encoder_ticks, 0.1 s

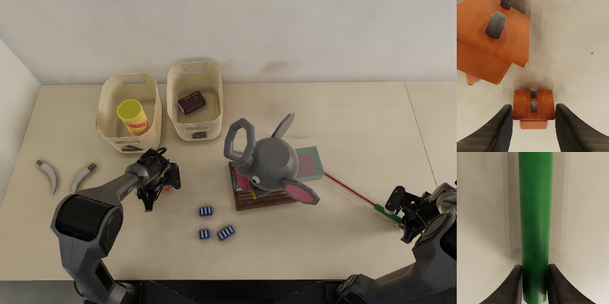R joints -42 105 -51 -3 39 -96, 198 -506 25, -4 -5 -100, 80 -60 0, 18. L joints -19 110 -59 25 53 47, 297 279 37, -2 37 -93, -99 -15 -3, 33. Camera 21 8 915, 42 1 -91, 0 -100 -1
1566,3247,1472,2010,2497,960,18,1830,3299,1382,2336,2654,2584,33

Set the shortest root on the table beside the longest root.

1562,3251,1485,2005,2487,962,2,1829,3309,1383,2342,2661,2574,26
